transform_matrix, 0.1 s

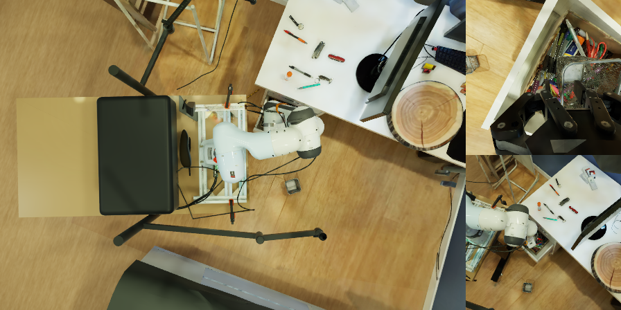R 301 155 -215, -2 9 -100, -15 98 10, 43. Camera 49 -12 1982, -2 0 -100, 100 -3 -2
matrix: -0.989 -0.145 -0.019 0.301 -0.146 0.985 0.095 0.155 0.005 0.096 -0.995 -0.215; gripper: 0.043

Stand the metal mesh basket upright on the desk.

matrix: -0.993 -0.120 -0.015 0.302 -0.121 0.987 0.105 0.158 0.002 0.106 -0.994 -0.222
